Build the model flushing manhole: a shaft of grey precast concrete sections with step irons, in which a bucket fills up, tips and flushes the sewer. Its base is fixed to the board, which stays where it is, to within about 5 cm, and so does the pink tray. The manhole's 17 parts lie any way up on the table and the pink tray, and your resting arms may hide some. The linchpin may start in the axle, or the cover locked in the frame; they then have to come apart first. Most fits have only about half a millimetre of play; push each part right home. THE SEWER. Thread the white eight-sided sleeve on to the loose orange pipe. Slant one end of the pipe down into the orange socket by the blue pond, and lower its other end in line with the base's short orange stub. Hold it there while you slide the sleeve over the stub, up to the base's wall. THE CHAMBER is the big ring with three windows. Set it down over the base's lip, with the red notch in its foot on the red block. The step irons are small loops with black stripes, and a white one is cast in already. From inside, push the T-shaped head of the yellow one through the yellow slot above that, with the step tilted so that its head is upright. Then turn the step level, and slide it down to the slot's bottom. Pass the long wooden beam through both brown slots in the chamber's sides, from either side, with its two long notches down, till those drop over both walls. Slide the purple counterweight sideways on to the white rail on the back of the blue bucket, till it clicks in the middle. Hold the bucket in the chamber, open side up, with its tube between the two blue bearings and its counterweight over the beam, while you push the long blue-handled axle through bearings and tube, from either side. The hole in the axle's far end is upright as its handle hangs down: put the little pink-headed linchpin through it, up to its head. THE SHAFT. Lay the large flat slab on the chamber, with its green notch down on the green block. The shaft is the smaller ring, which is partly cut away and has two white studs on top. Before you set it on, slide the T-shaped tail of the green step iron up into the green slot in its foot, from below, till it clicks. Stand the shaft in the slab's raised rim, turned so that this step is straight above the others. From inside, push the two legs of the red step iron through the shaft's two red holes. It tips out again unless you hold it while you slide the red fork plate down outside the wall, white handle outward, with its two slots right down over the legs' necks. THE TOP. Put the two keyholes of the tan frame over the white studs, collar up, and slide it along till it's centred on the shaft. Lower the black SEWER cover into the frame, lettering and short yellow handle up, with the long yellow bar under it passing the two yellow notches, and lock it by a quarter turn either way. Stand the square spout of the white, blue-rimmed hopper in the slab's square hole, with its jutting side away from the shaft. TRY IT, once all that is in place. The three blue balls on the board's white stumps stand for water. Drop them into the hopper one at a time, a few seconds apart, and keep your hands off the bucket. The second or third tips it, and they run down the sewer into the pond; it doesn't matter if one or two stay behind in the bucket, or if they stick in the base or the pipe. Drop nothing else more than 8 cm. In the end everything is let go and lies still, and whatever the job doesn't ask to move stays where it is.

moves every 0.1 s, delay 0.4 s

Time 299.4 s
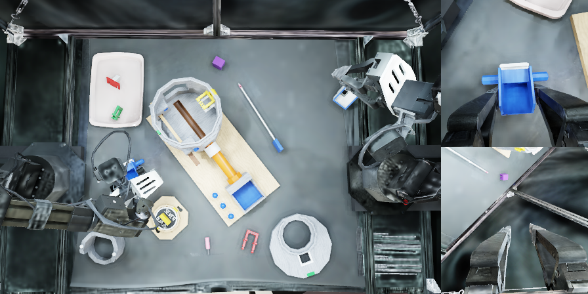C584 R555627295442571539432431525024 L442702252468581548583499556039

L502514499499485500490
L503511499499493500490
L503505499499497499490
L503501500
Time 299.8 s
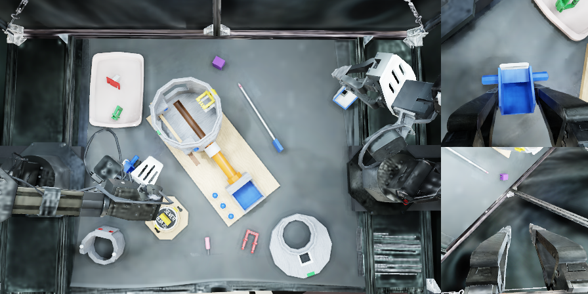C584 R555627295442571539432431525024 L442701252452582531554499584039

L503500500
hold
L502499500
hold
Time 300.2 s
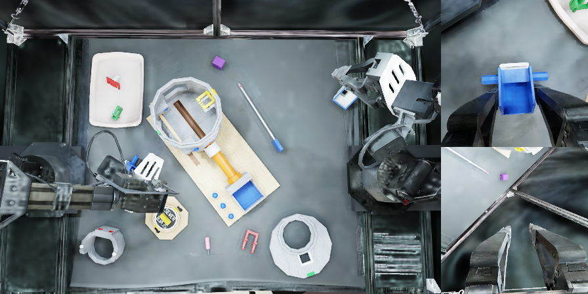C584 R555627295442571539432431525024 L443704252451582528550500587040

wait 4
L500503500
L501506500
L501508500
L501508500501500500490
L500506500
L499504500
